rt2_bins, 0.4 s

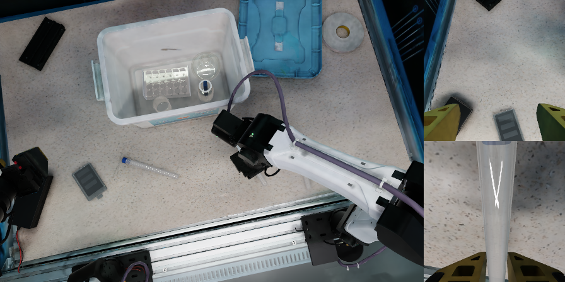R 195 -106 51, -16 -5 -99, 35 -94 -1, 13. L 291 373 231, 66 9 -74, 14 -99 0, 60. Camera 172 13 761, 15 -3 -99, -20 -98 0

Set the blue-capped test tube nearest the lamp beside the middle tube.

0 123 84 127 126 131 112 236 128 128 128 128 128 128 91
